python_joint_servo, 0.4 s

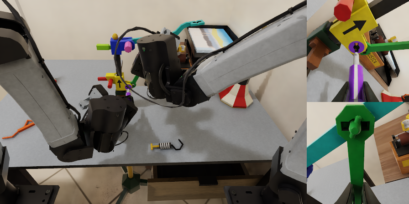R joints 58 94 47 32 48 39, 332 -9 199, 97 16 -18, 7 -89 -46, 11. L joints -66 104 22 66 -53 -73, 264 52 92, 96 -20 -17, 5 -53 85, 14. Camera -166 -14 465, 75 -2 -66, -1 -100 3
right.servo_j([1.018, 1.642, 0.821, 0.557, 0.837, 0.675])
right.gripper.move(0.011)
left.servo_j([-1.149, 1.817, 0.378, 1.150, -0.923, -1.274])
left.gripper.move(0.014)

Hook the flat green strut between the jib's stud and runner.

right.servo_j([1.020, 1.651, 0.818, 0.570, 0.846, 0.679])
right.gripper.move(0.000)
left.gripper.move(0.000)
